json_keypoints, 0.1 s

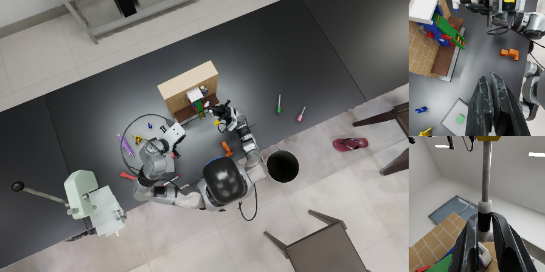R 300 -80 257, 25 70 67, 21 -71 67, 13. L 231 68 313, 19 -68 -71, -96 -27 0, 0. Camera 17 69 1189, 20 -8 -98, -41 -91 -1
{"right": {"points": [270.5, -164.0, 177.4, 296.9, -68.1, 246.5, 303.8, -91.3, 268.3]}, "left": {"points": [207.4, 150.2, 397.8, 221.0, 65.7, 313.1, 240.3, 71.1, 313.2]}}

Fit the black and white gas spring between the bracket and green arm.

{"right": {"points": [256.5, -162.2, 172.4, 301.3, -84.7, 252.9, 307.3, -101.4, 263.1]}, "left": {"points": [199.5, 142.0, 408.4, 234.9, 71.2, 317.6, 253.5, 76.8, 322.8]}}
